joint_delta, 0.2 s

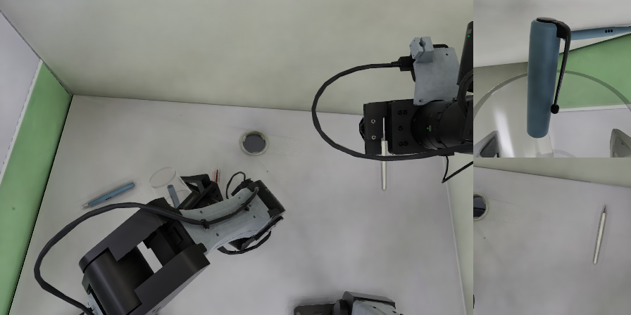R joints -12 78 99 -84 -6 -11, 279 -270 311, 47 0 -88, 2 -100 1, 98. L joints -56 120 70 -80 -61 58, 263 98 85, 56 74 -38, -74 65 19, 66. Camera 63 -19 765, 37 -2 -93, -7 -100 0

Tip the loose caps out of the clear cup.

L501520501467477485489
